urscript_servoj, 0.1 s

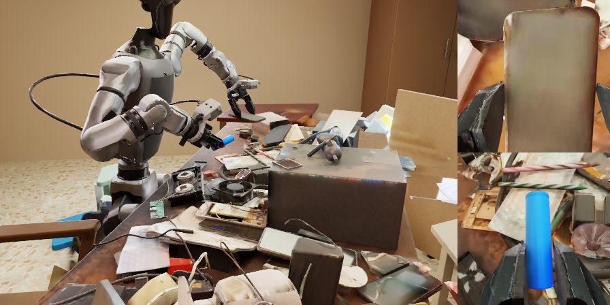R joints -8 -45 2 -51 66 61 1, 213 -50 106, 47 70 -53, 76 -63 -17, 18. L joints -24 123 -65 -2 -86 -2 -37, 211 338 88, 48 -27 -84, -45 -89 3, 69. Camera 480 -1065 443, -22 92 -33, 97 23 0
servoj([-0.1339, -0.7849, 0.0276, -0.8970, 1.1552, 1.0715, 0.0194]) # right
rq_move(198) # right
servoj([-0.4187, 2.1437, -1.1333, -0.0293, -1.4980, -0.0285, -0.6378]) # left
rq_move(35) # left

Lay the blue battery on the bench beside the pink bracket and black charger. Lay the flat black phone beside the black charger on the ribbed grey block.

servoj([-0.2813, -0.7072, 0.1818, -0.8761, 1.2093, 1.1517, -0.1255]) # right
rq_move(255) # right
servoj([-0.4333, 2.1325, -1.0833, 0.0213, -1.5348, 0.0405, -0.6359]) # left
rq_move(167) # left
